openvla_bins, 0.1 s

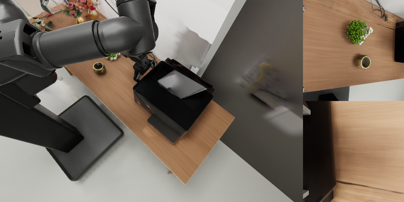R -28 -143 896, 22 42 88, 64 -74 19, 107. L -515 -515 887, 43 68 59, -62 70 -36, 107. Camera 863, 4 -42 -90

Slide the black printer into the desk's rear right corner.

131 130 128 128 128 128 255 128 128 128 128 128 128 255
